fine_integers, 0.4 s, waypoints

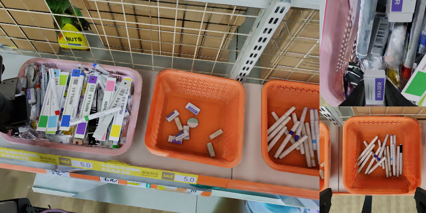R 272 -353 298, 46 1 -89, 1 -100 -1, 90. L 237 375 105, 3 1 -100, 36 -93 0, 19. Camera 53 -14 803, 37 5 -93, 13 -99 0
27215,-35254,29789,-30435,-156,-7396,8960,23662,37541,10542,-30810,-5775,-445,1911

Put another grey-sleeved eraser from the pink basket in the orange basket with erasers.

27213,-35254,29794,-30435,-158,-7398,8960,26570,35092,16938,-30702,-4286,-4220,1367
